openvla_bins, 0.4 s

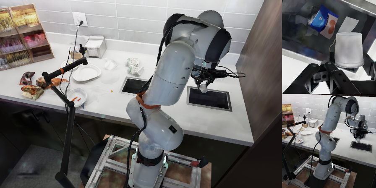R 404 -49 1171, 3 71 71, -99 11 -7, 49. Camera 877, 0 -71 -71

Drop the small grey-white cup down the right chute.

132 128 129 128 128 127 143
